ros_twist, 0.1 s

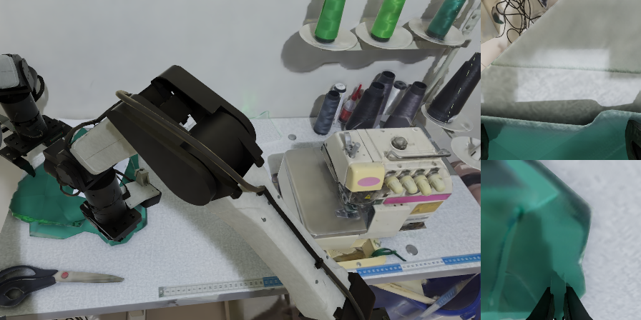R 275 116 16, 0 -1 -100, -74 -67 1, 8. L 493 291 19, 0 0 -100, 76 -65 0, 93. Camera -93 -20 654, 64 -17 -75, -16 -98 8

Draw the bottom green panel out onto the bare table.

right_twist: {linear: {x: -0.072, y: -0.067, z: -0.002}, angular: {x: 0.00, y: -0.04, z: -0.06}}
right_gripper: {position: 0.000}
left_twist: {linear: {x: 0.000, y: 0.002, z: -0.006}, angular: {x: 0.00, y: 0.00, z: 0.00}}
left_gripper: {position: 0.093}
